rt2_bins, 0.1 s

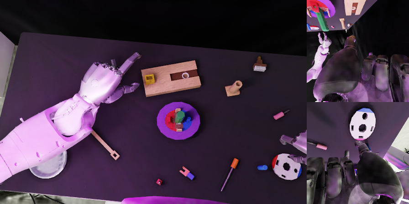R 361 -388 67, 0 5 -100, -85 -52 -2, 35, tips -49 -73 200, -45 -117 200, -24 -78 97, -4 -79 90, 16 -86 80. L 518 138 226, 61 -54 -58, 69 -1 73, 79, tips -55 57 197, -55 150 197, -24 82 99, -5 83 92, 16 87 82. Camera 238 50 953, 26 3 -97, 11 -99 0

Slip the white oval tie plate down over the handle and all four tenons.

0 116 119 121 133 133 120 154 128 128 128 128 128 128 128 128 128 128 128 128 128 128 128 128 128 128 128 128 128 44 128 128 128 128 128 128 128 128 128 128 128 128 128 128 128
